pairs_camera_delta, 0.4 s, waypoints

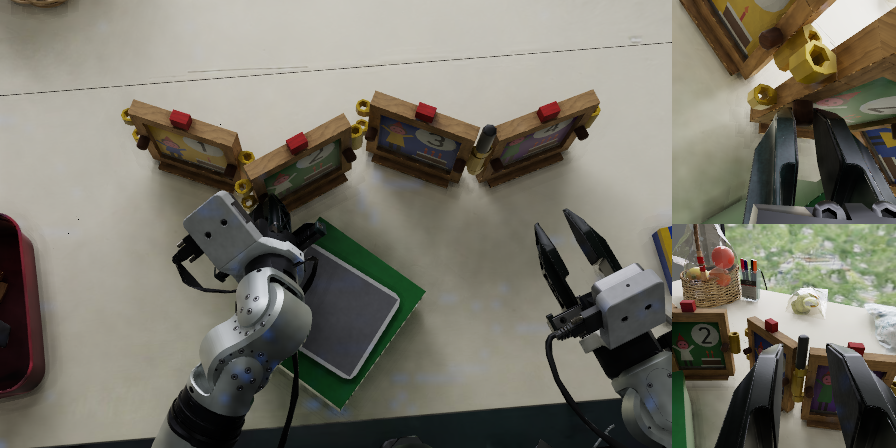R 189 4 765, -43 -86 26, 90 -44 4, 24. L -69 -18 899, -9 -62 78, 74 -56 -36, 12. Camera 946, 0 -28 -96

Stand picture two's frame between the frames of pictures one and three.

R: position x=+0 y=+0 z=+0 grip=+1 | L: position x=-4 y=+4 z=+13 rotation rx=-0.7 ry=-1.1 rz=-0.5 grip=-12
